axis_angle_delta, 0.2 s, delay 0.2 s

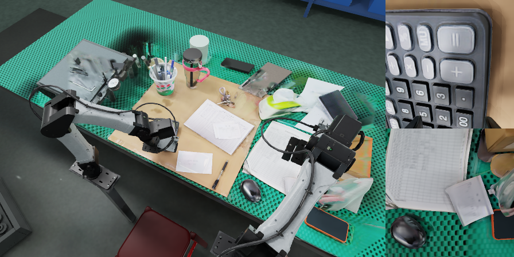R 273 -373 308, 48 -1 -88, -1 -100 0, 98. L 225 156 52, 35 11 -93, -90 -24 -37, 41. Camera -176 -231 958, 49 26 -83, 47 -88 0

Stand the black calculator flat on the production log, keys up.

right position: 0.0 0.0 0.0
left position: -0.4 -0.5 -1.6; rotation: -0.59 0.80 -0.04 2.0; gripper: 4.0
